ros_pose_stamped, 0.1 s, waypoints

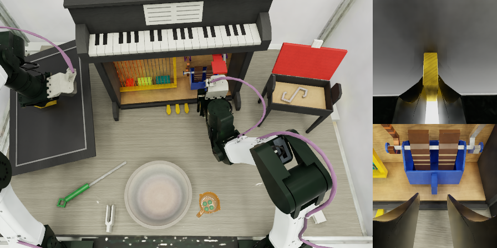R 479 -126 88, 98 11 -18, 11 -99 0, 40. L 418 381 130, 18 -14 -97, -97 -17 -15, 14. Camera 12 -44 826, 43 -2 -90, 0 -100 2
right_pose: {position: {x: 0.4792, y: -0.1257, z: 0.0876}, orientation: {x: -0.767, y: -0.041, z: -0.639, w: 0.036}}
right_gripper: {position: 0.0398}
left_pose: {position: {x: 0.4182, y: 0.3806, z: 0.1301}, orientation: {x: -0.757, y: 0.643, z: -0.116, w: 0.004}}
left_gripper: {position: 0.0140}

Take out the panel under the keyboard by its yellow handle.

right_pose: {position: {x: 0.4787, y: -0.1252, z: 0.0874}, orientation: {x: -0.769, y: -0.041, z: -0.637, w: 0.035}}
right_gripper: {position: 0.0400}
left_pose: {position: {x: 0.4458, y: 0.3996, z: 0.0801}, orientation: {x: -0.736, y: 0.676, z: -0.015, w: 0.029}}
left_gripper: {position: 0.0000}
